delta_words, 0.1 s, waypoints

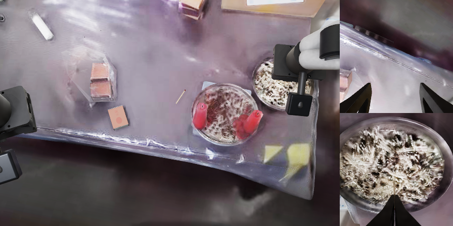R 260 686 347, 2 98 18, -99 0 10, 1. L -266 568 177, 0 100 0, -95 0 -32, 51. Camera 739, 0 94 35, 100 0 0

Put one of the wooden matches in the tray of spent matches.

R right 1 down 14 tipaway 0 close 1 L right 1 tipaway 0 open 1
